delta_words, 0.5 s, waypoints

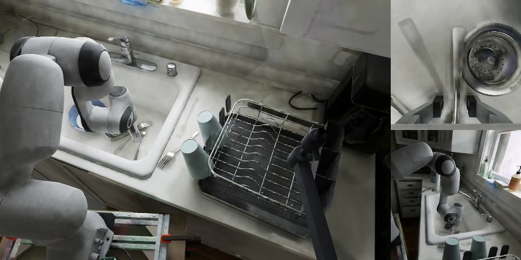R -291 1024 608, 0 100 -2, -48 2 87, 33. Camera 848, 0 86 51, 100 0 0

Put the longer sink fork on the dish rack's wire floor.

R up 2 away 1 tipaway 0 open 1
